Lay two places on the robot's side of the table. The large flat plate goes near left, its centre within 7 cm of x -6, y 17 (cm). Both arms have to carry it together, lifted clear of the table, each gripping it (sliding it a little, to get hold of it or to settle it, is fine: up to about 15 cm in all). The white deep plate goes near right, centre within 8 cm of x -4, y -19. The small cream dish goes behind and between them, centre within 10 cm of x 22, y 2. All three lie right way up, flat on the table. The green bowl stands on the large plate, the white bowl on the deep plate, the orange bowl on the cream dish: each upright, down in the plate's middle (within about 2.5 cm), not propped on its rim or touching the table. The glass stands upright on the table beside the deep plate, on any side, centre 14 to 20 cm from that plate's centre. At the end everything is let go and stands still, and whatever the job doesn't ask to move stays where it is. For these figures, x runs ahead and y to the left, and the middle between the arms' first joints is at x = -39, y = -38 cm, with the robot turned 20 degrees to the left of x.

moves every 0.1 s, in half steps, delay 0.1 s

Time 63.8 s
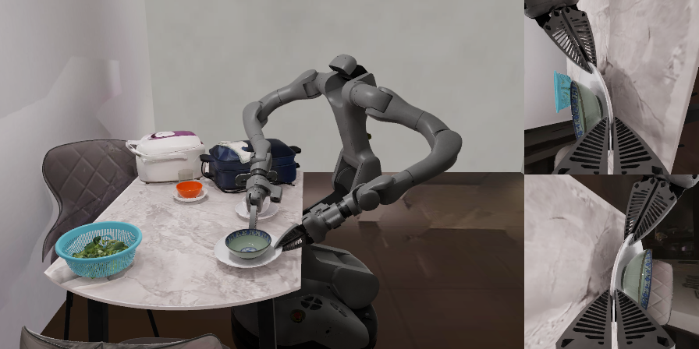C520 R488687622489553416491415448005e492622778 L508686604414551496551586505005e651600629

R514512497 L514510503
R513512499 L514510503
R513512499500498500496 L511510504
R511512498 L511510504
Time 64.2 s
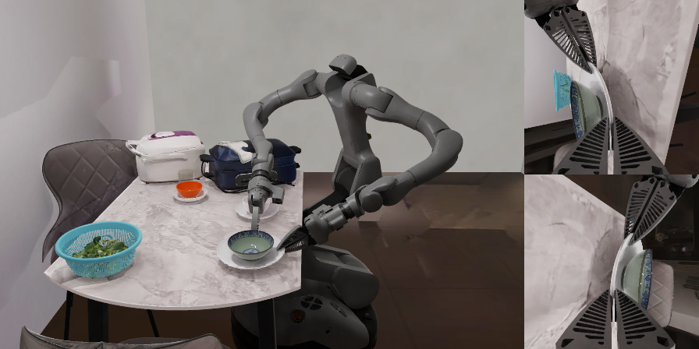C520 R490688622489553416491415447005e492623777 L510687603414551496551586505005e652600630

R511512498 L511508504
R511510498 L511508504501500498495
R509510499 L509508505
R506512500 L505508504
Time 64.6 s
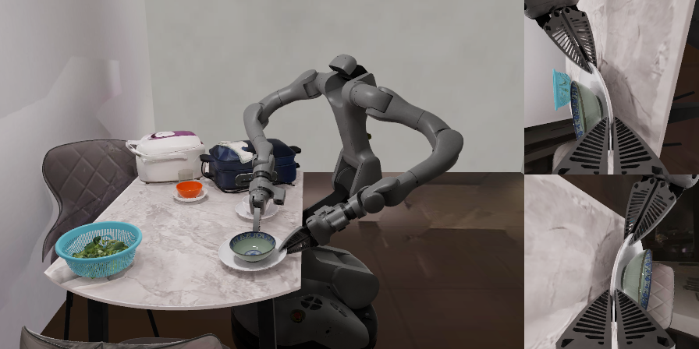C520 R491689621490553416492415447005e493623776 L511687603414551495551586506005e653600630

R506514500 L504510506
R506516500 L504512506
R504516501 L504512506
R504514501 L504512506
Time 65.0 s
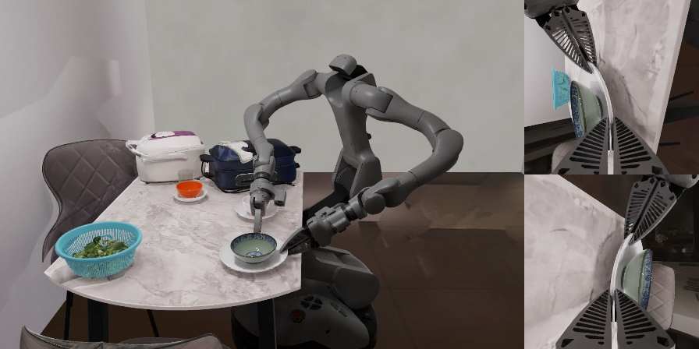C520 R492690620490553416492415448005e493624776 L512688602414551495551586506005e653600630

R506516502 L504514506
R506516502 L504514508
R505516504 L504512508
R505512504 L504510508
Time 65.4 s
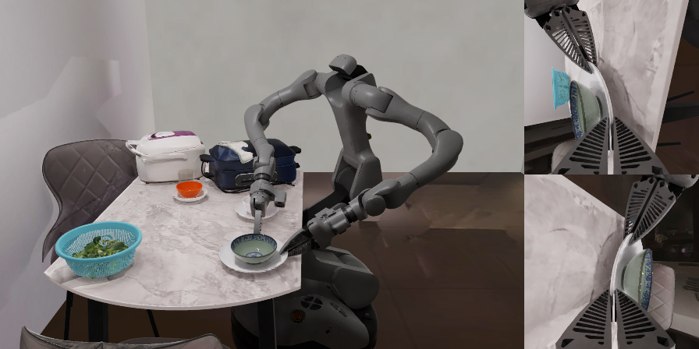C520 R492690620490553416492415448005e494624776 L512689602414551495550586506005e653601630

R505512504 L503508510
R505512504 L505508510
R505512504 L505508510
R504512506 L503508510
R504512506 L504506508
R505510504 L504506508
R505510504 L504506508
R505510504 L504506508
R505510504 L502506507
R505510504 L502506507
R505510504 L504506508
R505510504 L504504508
R505510504 L502504507
R505510504 L502504507
R505510504502498501514 L504504508501502498514
R505510504502498501512 L502504507501502498512
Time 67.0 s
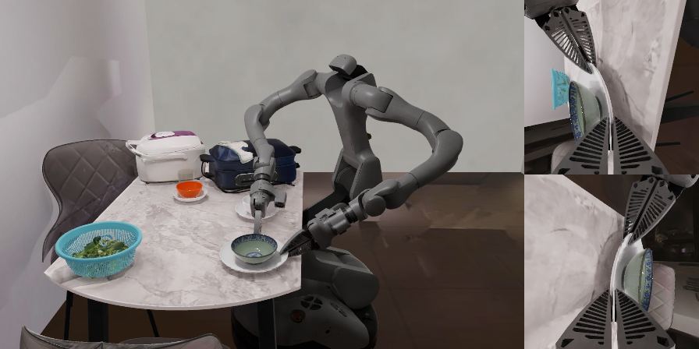C520 R492691620490553416492415448006e494624775 L512690602414551495551586506005e652601630

R503510503502498501510 L502504505501500498510
R496510505 L504506495
R496508505 L504504495
R499506504 L504504495
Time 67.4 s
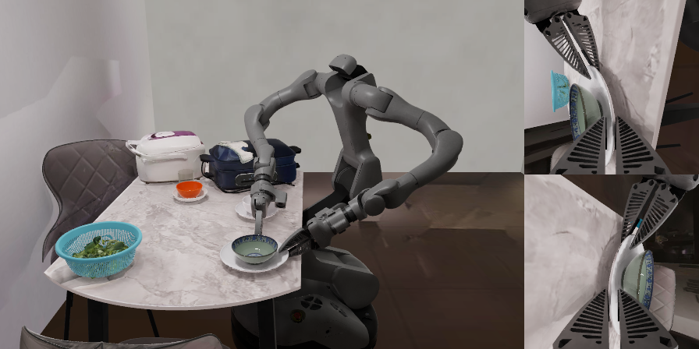C520 R493691620491553416492415448015e494624776 L512690604414551496551586505015e653601630

R500498513 L511496498
R499490519 L518488498
R498482523 L523484502
R491478524 L525484507
